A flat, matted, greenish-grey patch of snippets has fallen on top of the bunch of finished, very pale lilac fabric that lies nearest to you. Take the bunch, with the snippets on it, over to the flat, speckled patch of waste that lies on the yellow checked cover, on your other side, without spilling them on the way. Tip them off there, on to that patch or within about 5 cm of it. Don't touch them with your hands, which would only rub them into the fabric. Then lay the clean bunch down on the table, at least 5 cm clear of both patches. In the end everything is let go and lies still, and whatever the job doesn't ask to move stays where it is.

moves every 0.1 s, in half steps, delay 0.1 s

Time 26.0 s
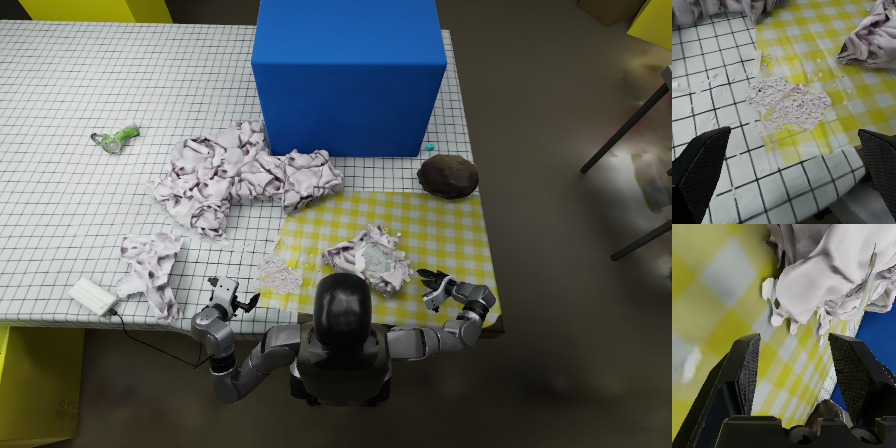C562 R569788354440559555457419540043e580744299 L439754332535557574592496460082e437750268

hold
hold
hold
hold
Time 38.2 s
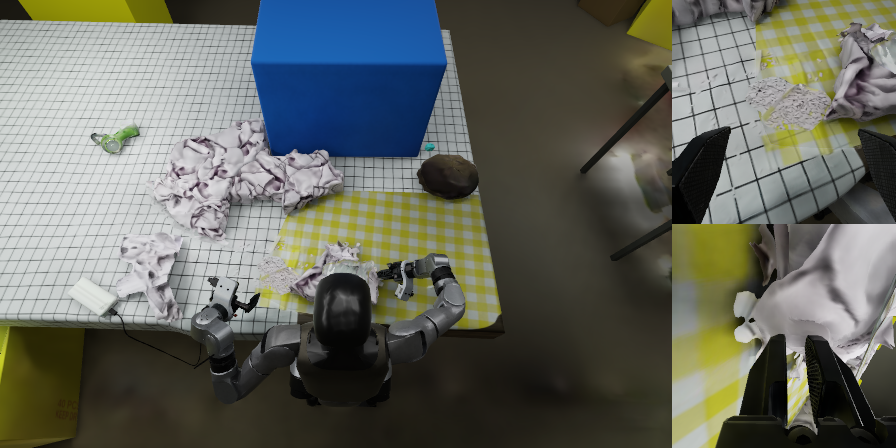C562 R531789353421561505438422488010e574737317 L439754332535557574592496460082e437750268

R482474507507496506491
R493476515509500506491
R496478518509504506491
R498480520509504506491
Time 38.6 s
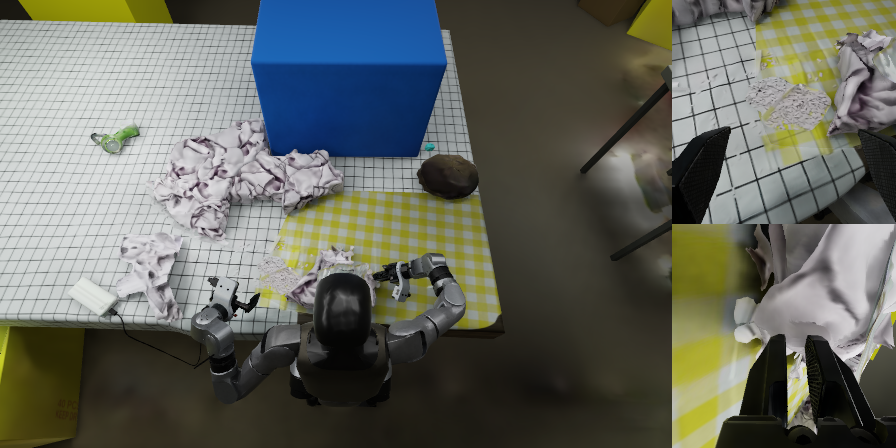C562 R530788352421561503439422487010e574737317 L439754332535557574592496460082e437750268

R498480520509504506491
R500480518507504506491
R499484516507504504491
R500488512505502503491
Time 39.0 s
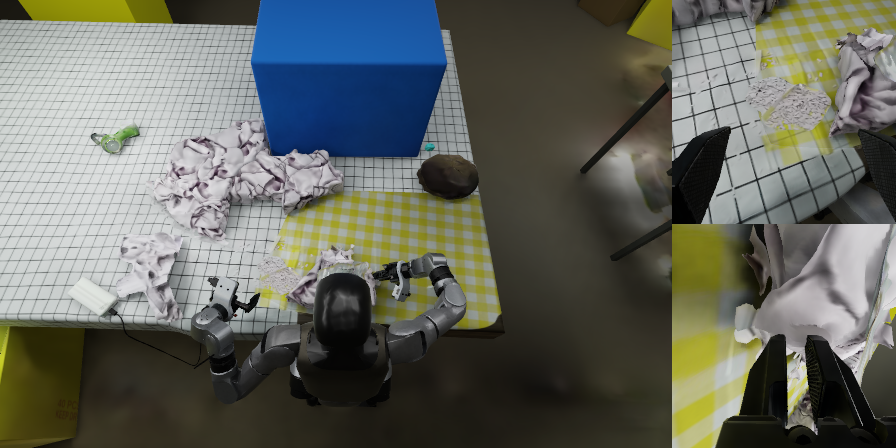C562 R530787353420560505440421486010e574737317 L439754332535557574592496460082e437750268

R500492510
R499496504
R504502501
R502504498
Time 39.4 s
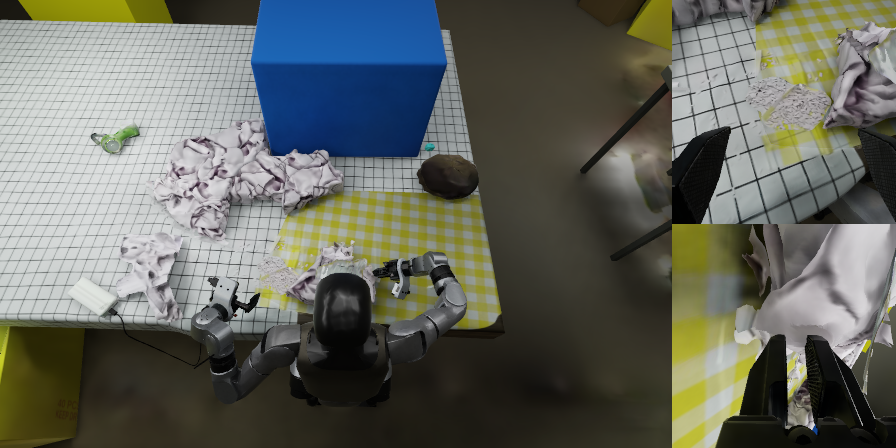C562 R530785354419559507441421485010e574737317 L439754332535557574592496460082e437750268

R502504498
hold
hold
hold
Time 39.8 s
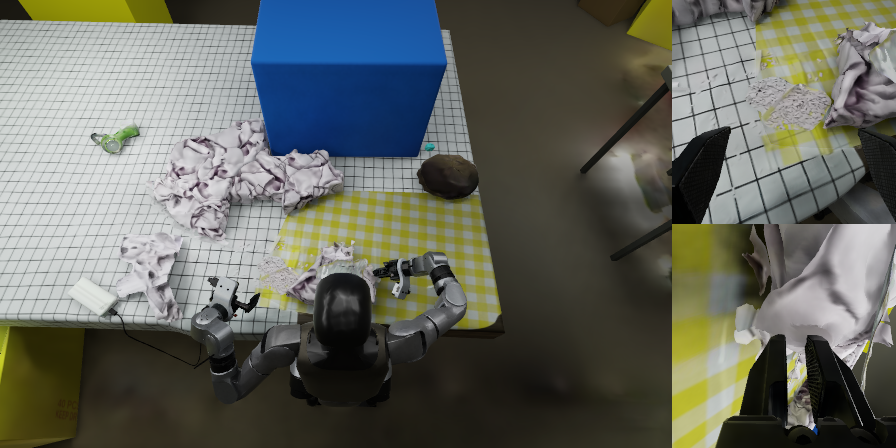C562 R530786354420559507440421485010e574737317 L439754332535557574592496460082e437750268

hold
hold
hold
hold
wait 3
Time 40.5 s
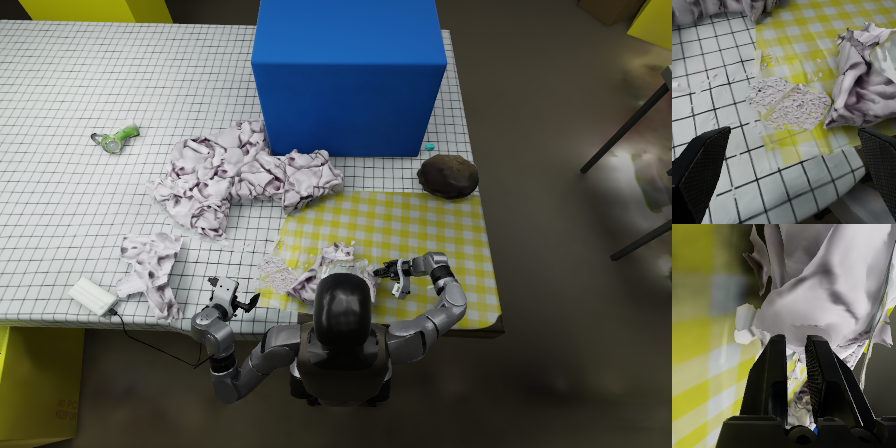C562 R530786354420559507440421485010e574736317 L439754332535557574592496460082e437750268

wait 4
R499494496487504493491
R500486492474506489491
R498476491466510489491
R496474489466510489491
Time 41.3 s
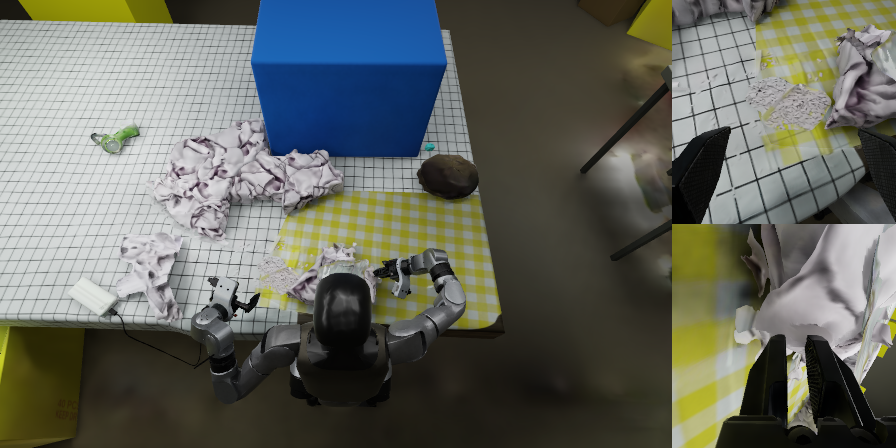C562 R530784353425567501433425498010e573735319 L439754332535557574592496460082e437750268

R498474489467510489491
R494472491469508492491
R494472491471510492491
R494472491473510490491
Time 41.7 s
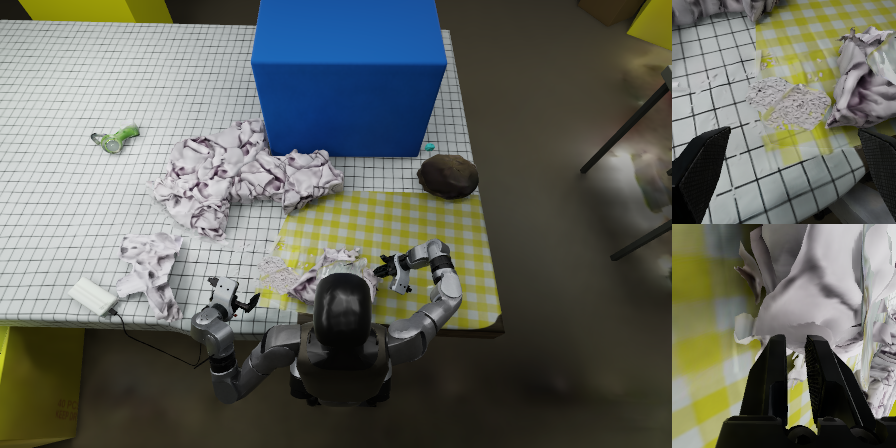C562 R530781352432572492427433514010e571732322 L439754332535557574592496460082e437750268

R495480493482508496491
R496488497492504500491
R498496500
R500494502
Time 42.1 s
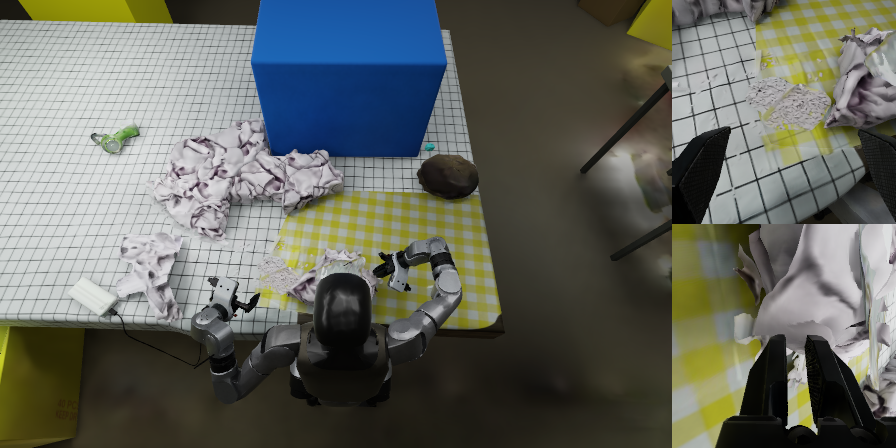C562 R530779351433573489427435519010e570731323 L439754332535557574592496460082e437750268

R500494502
R498494502
R498496502
R499496504
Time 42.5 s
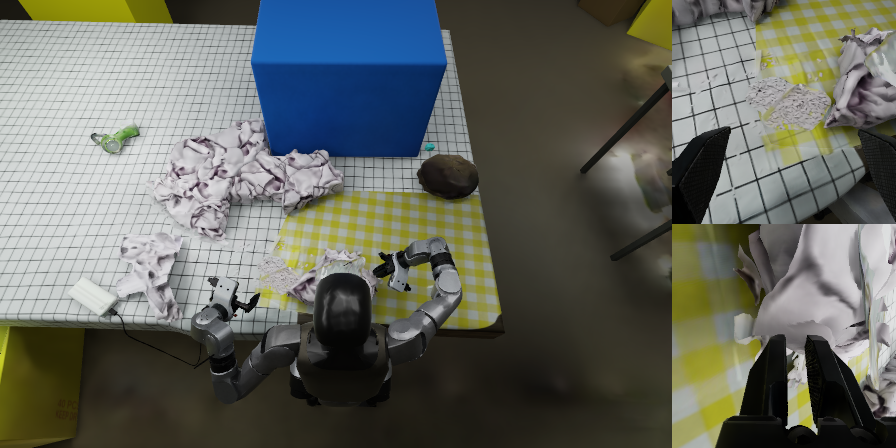C562 R530779351432573489427435520010e570731323 L439754332535557574592496460082e437750268

hold
hold
hold
hold
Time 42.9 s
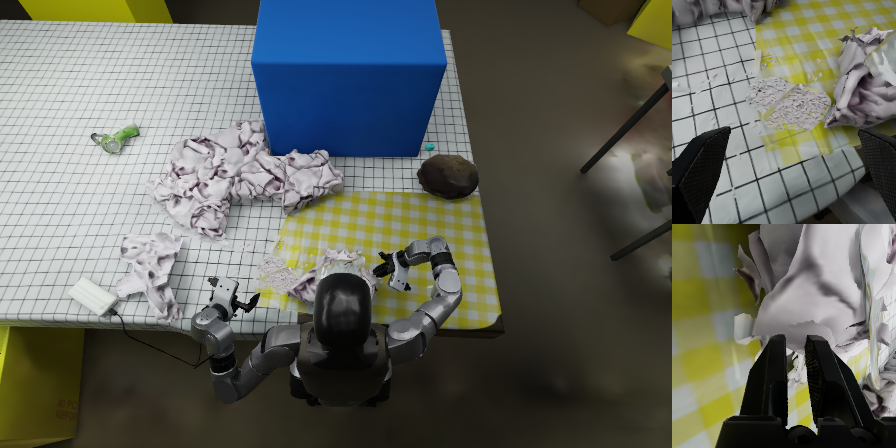C562 R530779351432573489427434520010e571730323 L439754332535557574592496460082e437750268

hold
R496496497488510498491
R495490497478520498491
R493486494470528498491
R492486490468530498491
R490484490470526496491
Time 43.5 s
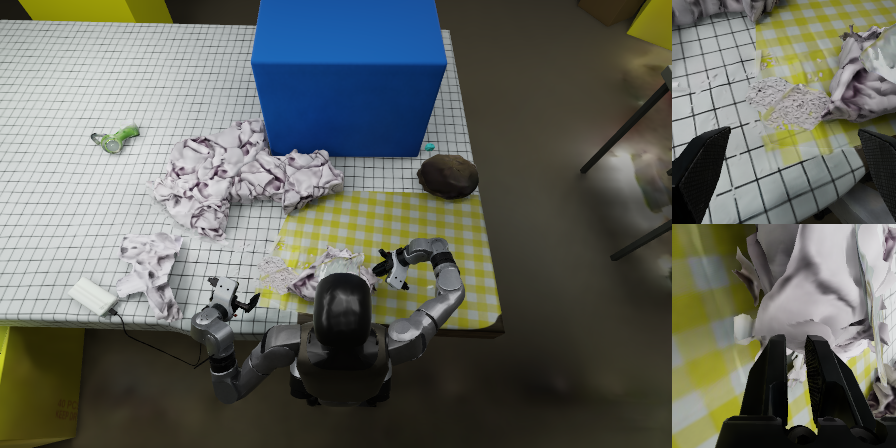C562 R529776351432573489430441540010e572726323 L439754332535557574592496460082e437750268

R486480489473524494491
R480472490477518491491
R478466487482512490491
R474464487486508491491
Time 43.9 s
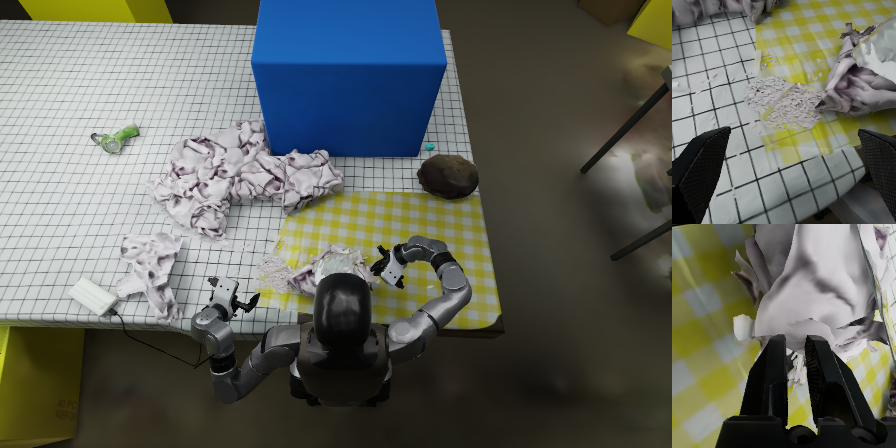C562 R526770350435575487432450554010e574720322 L439754332535557574592496460082e437750268

R472464486489504492491
R470464488493502494491
R469462490495500495491
R471462492497498495491
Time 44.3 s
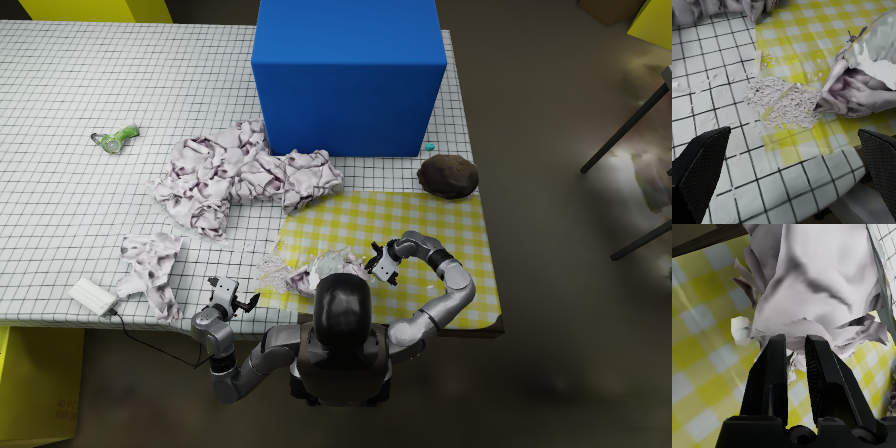C562 R521763349438578486430455556010e573715322 L439754332535557574592496460082e437750268

R469462494499496496491
R469462494501496496491
R467460493503496496491e493490505
R476474495e497498504
